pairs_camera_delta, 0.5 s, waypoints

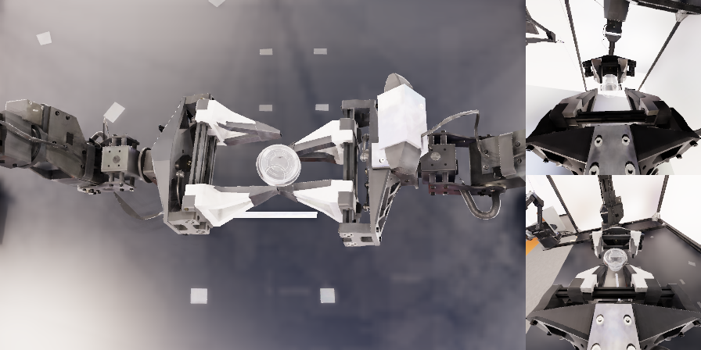R 23 -3 650, -96 4 27, 7 -91 40, 31. L 6 -14 633, 96 -4 -26, 7 -91 40, 60. Camera 798, -1 -27 -96

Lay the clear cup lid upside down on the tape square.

R: position x=-1 y=+2 z=+4 rotation rx=+0.0 ry=+0.7 rz=-0.2 grip=-31 | L: position x=+8 y=+6 z=+5 rotation rx=-0.3 ry=-0.6 rz=+0.7
